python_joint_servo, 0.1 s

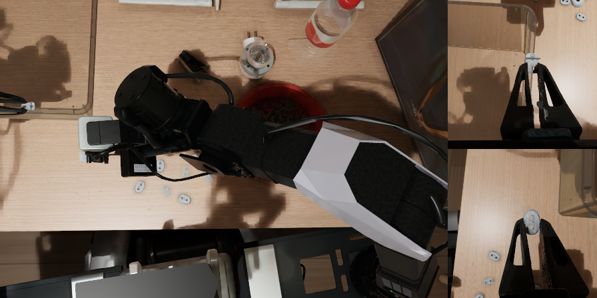R joints 53 116 -74 4 19 -29, 248 86 143, 5 72 -69, 100 -6 0, 13. L joints -4 107 -77 48 -44 86, 311 190 182, -3 -72 -70, -100 5 -2, 8. Camera 149 -19 850, 10 -9 -99, -14 -99 8
right.servo_j([0.932, 2.032, -1.295, 0.062, 0.337, -0.506])
right.gripper.move(0.013)
left.servo_j([-0.073, 1.873, -1.348, 0.835, -0.772, 1.504])
left.gripper.move(0.008)

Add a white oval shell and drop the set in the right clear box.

right.servo_j([0.911, 2.057, -1.438, 0.122, 0.358, -0.485])
right.gripper.move(0.008)
left.servo_j([-0.080, 1.945, -1.449, 0.877, -0.776, 1.504])
left.gripper.move(0.003)
